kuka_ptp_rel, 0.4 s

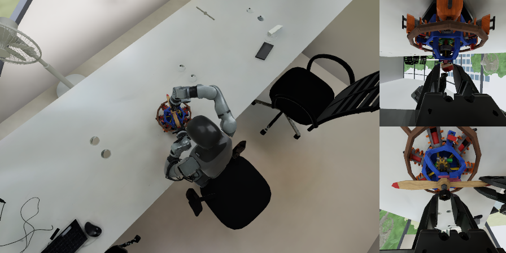R joints -129 -40 103 20 -96 -56 -37, 326 -31 186, 9 24 -97, -92 40 2, 21. L joints -32 31 -36 -51 97 -52 -77, 242 8 144, 80 -34 -50, 39 92 0, 23. Camera -76 196 1235, 23 -20 -95, -68 -74 -1

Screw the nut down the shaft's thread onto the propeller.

R: PTP_REL {A1 0.51, A2 0.22, A3 -0.06, A4 0.06, A5 0.07, A6 0.26, A7 0.48}
R: GRIP(0.0)
L: GRIP(0.0)
